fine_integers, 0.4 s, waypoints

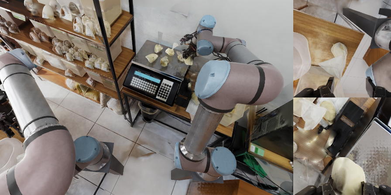R 642 -200 244, 10 7 -99, -26 96 4, 45. L 22 583 373, -50 -21 -84, 4 -97 22, 60. Camera -121 35 1058, 48 2 -88, 8 -100 2
64195,-20047,24370,-3998,30025,832,4451,2193,58269,37314,28157,-337,-7650,5961

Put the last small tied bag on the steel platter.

61300,-14611,23725,2079,29981,510,515,2208,58275,37325,28152,-339,-7655,6014
